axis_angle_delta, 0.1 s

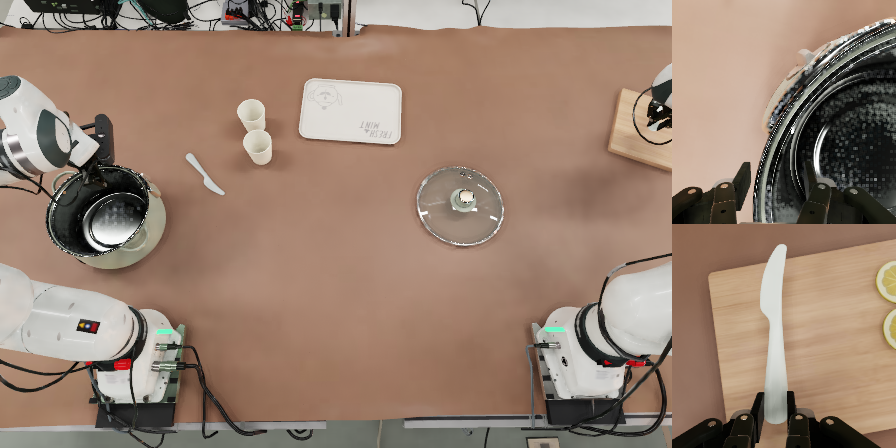R 565 -846 92, 22 -14 -97, -54 -84 0, 23. L 405 658 90, 0 -2 -100, -97 -24 0, 51. Camera -93 68 1033, 36 -1 -93, -1 -100 1

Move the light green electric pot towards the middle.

right gripper: 0.0
left position: 0.3 0.5 -1.1; rotation: 0.85 0.29 -0.44 1.2; gripper: 4.8
